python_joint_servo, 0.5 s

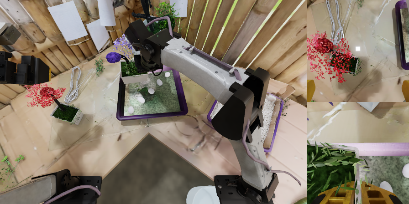R joints 42 136 132 -54 17 26, 464 44 145, 57 12 -82, 20 -98 -1, 5. L joints 12 76 98 -84 7 12, 272 348 307, 46 -2 -89, -3 -100 1, 94. Camera 48 15 560, 49 0 -87, 0 -100 0
right.servo_j([0.736, 2.375, 2.302, -0.947, 0.303, 0.454])
right.gripper.move(0.005)
left.servo_j([0.209, 1.334, 1.705, -1.474, 0.121, 0.216])
left.gripper.move(0.094)

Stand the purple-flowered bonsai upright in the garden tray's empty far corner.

right.servo_j([0.736, 2.357, 2.112, -0.812, 0.306, 0.453])
right.gripper.move(0.000)
